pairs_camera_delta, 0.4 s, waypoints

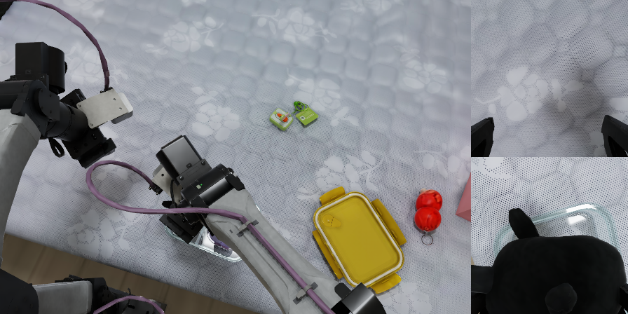R -88 101 711, -26 23 94, 60 -72 34, 73. L -268 -46 699, 9 9 99, 56 82 -13, 78. Camera 806, 0 -38 -92

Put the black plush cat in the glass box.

R: position x=-3 y=-6 z=+16 rotation rx=+2.2 ry=+0.7 rz=+1.1 grip=-4 | L: position x=+0 y=+0 z=+0 rotation rx=-0.1 ry=+0.0 rz=+0.0 grip=+1
